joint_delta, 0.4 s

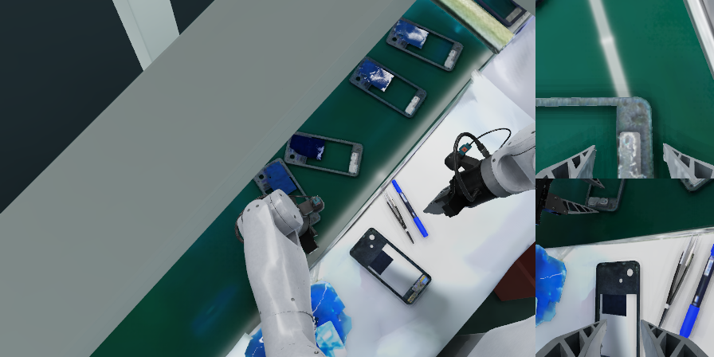R joints -31 2 -2 -138 129 21 -28, 275 -151 157, 30 47 -83, -1 -87 -50, 20. L joints 28 -75 0 -51 -11 12 -60, 452 3 0, -9 -33 -94, -96 28 -1, 41. Camera 331 253 1390, 17 -19 -97, -75 -66 0

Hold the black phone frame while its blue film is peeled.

R500500500500500500500501 L507488503520501493499459
